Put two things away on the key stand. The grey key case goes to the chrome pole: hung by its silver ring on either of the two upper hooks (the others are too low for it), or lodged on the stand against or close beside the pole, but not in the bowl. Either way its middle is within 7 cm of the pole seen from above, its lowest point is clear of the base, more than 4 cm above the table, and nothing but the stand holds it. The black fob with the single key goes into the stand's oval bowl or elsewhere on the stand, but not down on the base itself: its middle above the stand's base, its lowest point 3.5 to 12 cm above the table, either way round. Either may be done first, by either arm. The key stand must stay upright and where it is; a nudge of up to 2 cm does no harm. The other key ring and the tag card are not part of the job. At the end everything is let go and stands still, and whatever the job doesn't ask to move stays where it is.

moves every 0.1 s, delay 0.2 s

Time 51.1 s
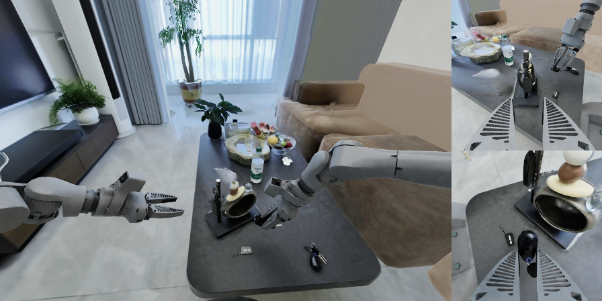C534 R538658359462591518542500591033e620557285 L460628352568558544555500416058e381519256 E500533

R497511505500533503490
R492508511501528503490
R487504519503525503490
R486504518502514502490
R485503515500504502490
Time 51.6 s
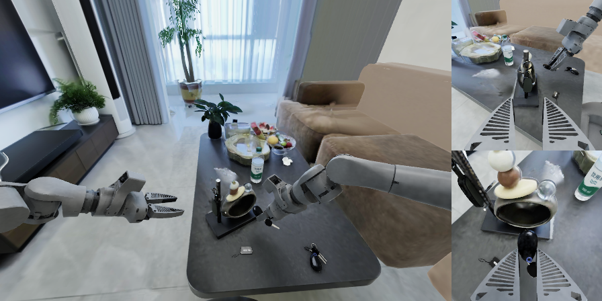C534 R536659367473588538582500558033e618566282 L460628352568558544555500416058e381519256 E500533

R491499510
R494496505
R497495503
R498495503
R498495503
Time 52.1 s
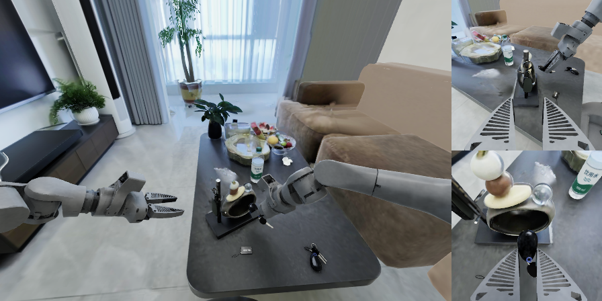C534 R532662370475588541586501551033e613570285 L460628352568558544555500416058e381519256 E500533

R498495503
R499496503
R499497502
R499499501
R500499501
hold
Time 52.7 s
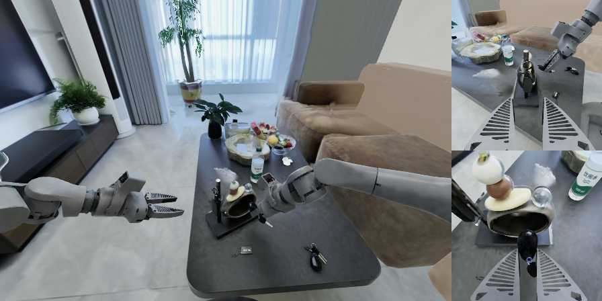C534 R532660371475588541586501551033e612570286 L460628352568558544555500416058e381519256 E500533

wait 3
R494503505
R488506510
R482510517501501501490
R480514522502501501490
R480513521
R483512517500501501490
R487508515
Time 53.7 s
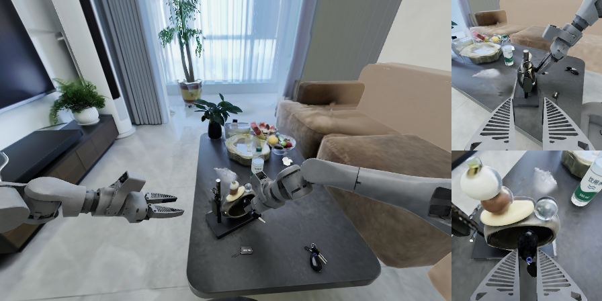C534 R525664379474587543587501549033e606573290 L460628352568558544555500416058e381519256 E500533

R489507512
R494504506
R497502501
hold
hold
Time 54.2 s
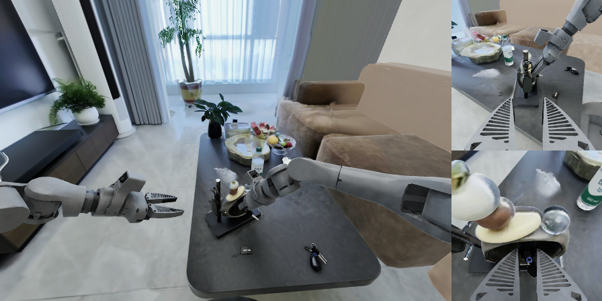C534 R520667385474587543587502548033e599575294 L460628352568558544555500416058e381519256 E500533

hold
hold
hold
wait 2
R500500500500500500518
R501500500500500500518
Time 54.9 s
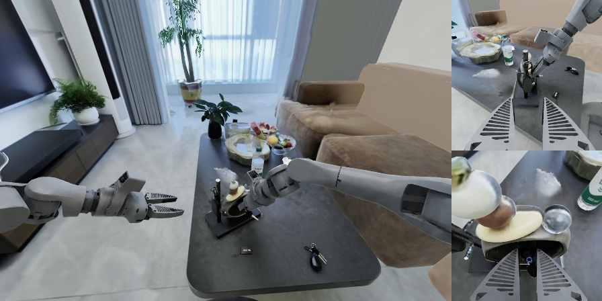C534 R520667385474586543587502549033e599575294 L460628352568558544555500416058e381519256 E500533

R501500500500500500514
hold
hold
hold
hold
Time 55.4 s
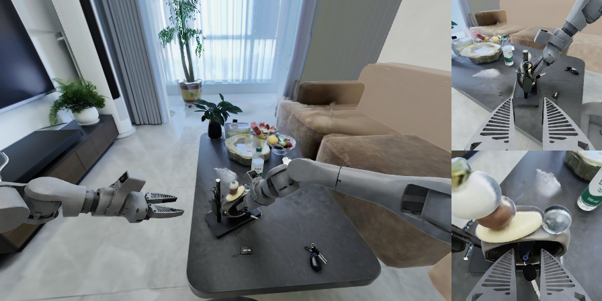C534 R520667385474586543587502549049e600575293 L460628352568558544555500416058e381519256 E500533

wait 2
R503496495
R505492491
R511484484
R515478478
R520474472
R522472469
R519478475
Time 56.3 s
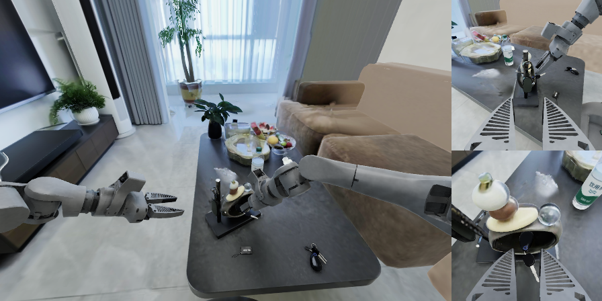C534 R524659378473586543587502549049e607572290 L460628352568558544555500416058e381519256 E500533

R514486483
R508494491
R504498497
R501500498
hold
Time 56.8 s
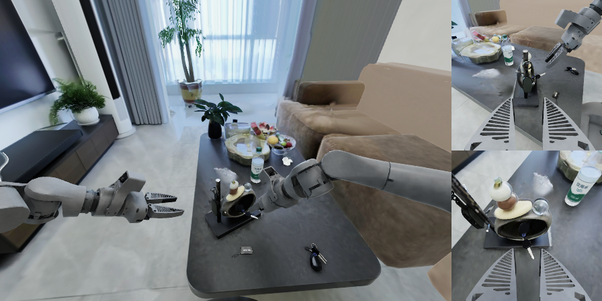C534 R531651370474586543587502549049e616567284 L460628352568558544555500416058e381519256 E500533

hold
hold
hold
hold
hold
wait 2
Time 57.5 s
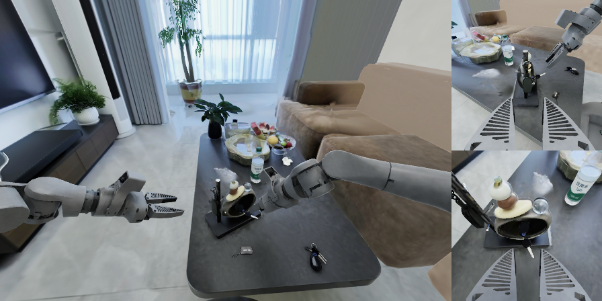C534 R531651369474586543587502549049e616567284 L460628352568558544555500416058e381519256 E500533

hold
hold
hold
hold
hold
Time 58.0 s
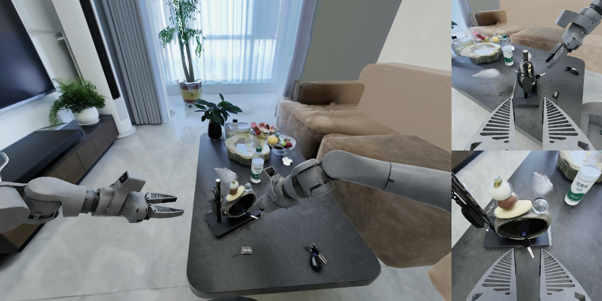C534 R531651369474586543587502549049e616567284 L460628352568558544555500416058e381519256 E500533

done
